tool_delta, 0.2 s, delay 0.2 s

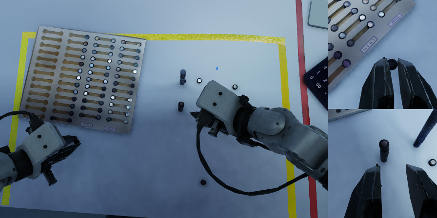R 51 629 122, -65 68 34, 47 1 88, 24. L -194 648 57, 60 70 39, 56 -1 -83, 9. Camera 689, -3 98 19, 100 3 0

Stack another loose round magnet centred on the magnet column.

R493510495499500500501 L526507514498502503491
